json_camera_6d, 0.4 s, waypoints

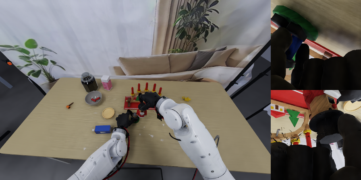R 39 90 602, -70 49 52, 2 74 -67, 28, tips 9 -128 204, 18 -157 193, -4 -128 129, 4 -129 100, 23 -132 101. L -14 194 740, 83 -1 56, -42 -67 61, 19, tips -10 146 193, -1 164 183, -21 138 96, -6 135 87, 11 128 81. Camera 708, -1 -67 -74
{"right": {"position": [0.039, 0.090, 0.602], "rotation": [0.714, 0.462, 0.525, 0.018, 0.739, -0.674], "gripper": 0.028, "thumb": [0.009, -0.128, 0.204], "index": [0.018, -0.157, 0.193], "middle": [-0.004, -0.128, 0.129], "ring": [0.004, -0.129, 0.100], "little": [0.023, -0.132, 0.101]}, "left": {"position": [-0.014, 0.194, 0.740], "rotation": [-0.367, 0.742, 0.561, -0.419, -0.670, 0.613], "gripper": 0.019, "thumb": [-0.010, 0.146, 0.193], "index": [-0.001, 0.164, 0.183], "middle": [-0.021, 0.138, 0.096], "ring": [-0.006, 0.135, 0.087], "little": [0.011, 0.128, 0.081]}}

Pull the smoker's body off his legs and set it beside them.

{"right": {"position": [0.088, 0.129, 0.603], "rotation": [0.720, 0.463, 0.517, 0.017, 0.734, -0.679], "gripper": 0.000, "thumb": [0.009, -0.128, 0.204], "index": [0.018, -0.158, 0.193], "middle": [-0.004, -0.128, 0.129], "ring": [0.004, -0.129, 0.100], "little": [0.023, -0.132, 0.101]}, "left": {"position": [-0.014, 0.194, 0.740], "rotation": [-0.366, 0.742, 0.562, -0.419, -0.671, 0.612], "gripper": 0.029, "thumb": [-0.013, 0.144, 0.194], "index": [-0.003, 0.169, 0.186], "middle": [-0.021, 0.138, 0.096], "ring": [-0.006, 0.135, 0.087], "little": [0.010, 0.128, 0.081]}}
